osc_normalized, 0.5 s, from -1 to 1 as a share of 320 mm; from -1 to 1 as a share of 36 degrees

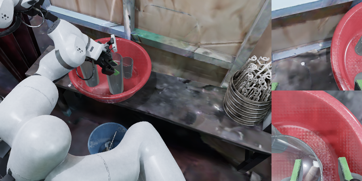R 367 -72 229, 36 -46 -81, -82 -57 -4, 42. L 430 280 361, 60 -12 -79, -21 -98 -1, 86. Camera -213 -433 982, 54 24 -81, 40 -92 0

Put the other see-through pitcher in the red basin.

[-0.023, -0.008, 0.146, 0.008, 0.008, -0.009, 0.01, 0.000, 0.000, 0.000, 0.000, 0.000, 0.000, -1.00]
